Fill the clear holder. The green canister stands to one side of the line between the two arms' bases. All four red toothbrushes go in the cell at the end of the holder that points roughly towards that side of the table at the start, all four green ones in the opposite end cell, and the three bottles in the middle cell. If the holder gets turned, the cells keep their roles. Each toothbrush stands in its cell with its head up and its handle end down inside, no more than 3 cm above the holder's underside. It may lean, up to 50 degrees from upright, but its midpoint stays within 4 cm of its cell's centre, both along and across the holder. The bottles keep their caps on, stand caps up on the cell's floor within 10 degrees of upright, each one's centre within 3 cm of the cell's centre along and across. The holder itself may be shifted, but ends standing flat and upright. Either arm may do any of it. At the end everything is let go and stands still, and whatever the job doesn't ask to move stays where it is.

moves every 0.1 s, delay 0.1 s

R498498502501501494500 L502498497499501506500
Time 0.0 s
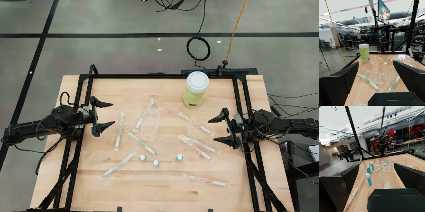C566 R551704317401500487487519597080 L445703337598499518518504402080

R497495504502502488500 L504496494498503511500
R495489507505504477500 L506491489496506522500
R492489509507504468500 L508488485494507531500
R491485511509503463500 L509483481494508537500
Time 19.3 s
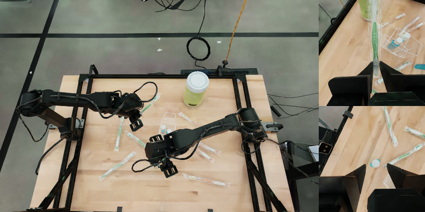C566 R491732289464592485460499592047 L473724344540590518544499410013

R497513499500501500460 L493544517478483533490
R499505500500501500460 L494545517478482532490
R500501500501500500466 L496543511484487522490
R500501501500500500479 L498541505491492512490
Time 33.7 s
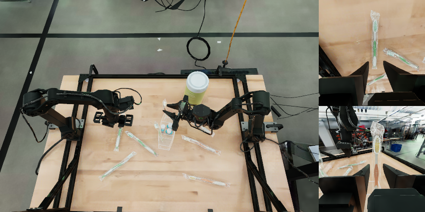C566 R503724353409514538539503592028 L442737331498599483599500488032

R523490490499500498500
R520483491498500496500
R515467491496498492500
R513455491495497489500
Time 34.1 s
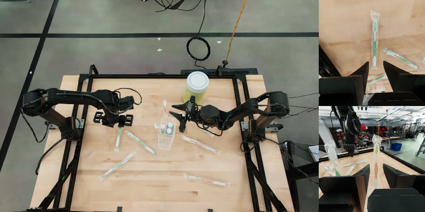C566 R510717349409517538539503592028 L442737331498599483599500488032

R514448489493497485506
R516447486491497483506
R519464483489497480505
R521483481488496477500
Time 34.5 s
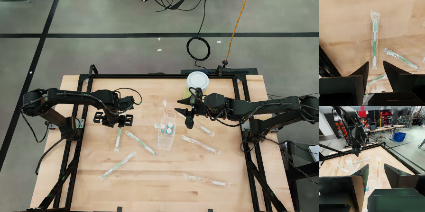C566 R516698344414540531536505593033 L442737331498599483599500488032

R524510478486496472500
R527526476484498469500
R530543473484499465500
R531551472484501463500
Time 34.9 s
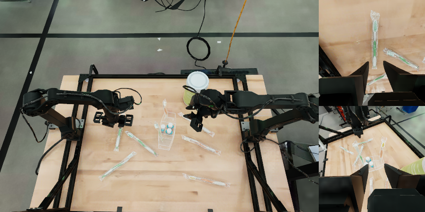C566 R526702335436575516535511593034 L442737331498599483599500488032

R532556472485502462500
R532555473486503462500
R530551474489504464500
R528548475492505466500
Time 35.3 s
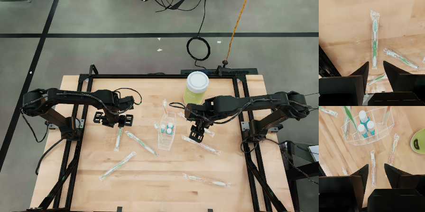C566 R538724324483599498544509589034 L442737331498599483599500488032

R520535481495504474500
R513524488497503482500
R506511494499501492500
R502504498
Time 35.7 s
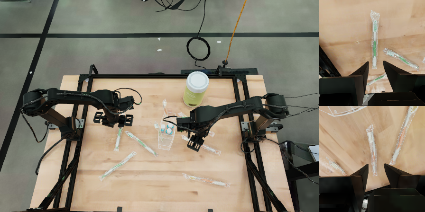C566 R546737317515599492549500587034 L442737331498599483599500488032

hold
hold
hold
R496512501500501500500
R494522503
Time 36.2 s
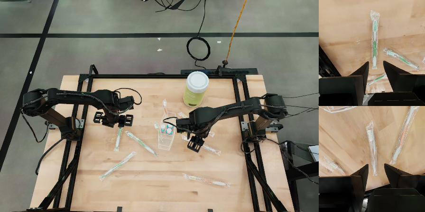C566 R545738317516598492550500587034 L442737331498599483599500488032

R493532503500502500500
R493535503
R495532501
R498527501
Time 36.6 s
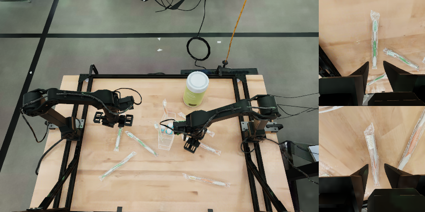C566 R543750318515598491551500586034 L442737331498599483599500488032

R499517500500500500486
R501510500500500500486
R500503500500500500470
R500502500500500500478
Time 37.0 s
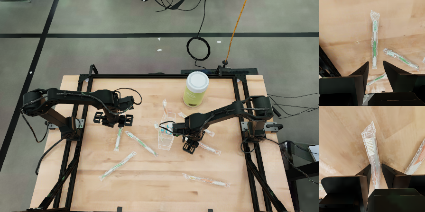C566 R543756318515598491551500586010 L442737331498599483599500488032

R500501500500500500490
R500500500500500500493
R500486500500500501493
R499473501500499502493
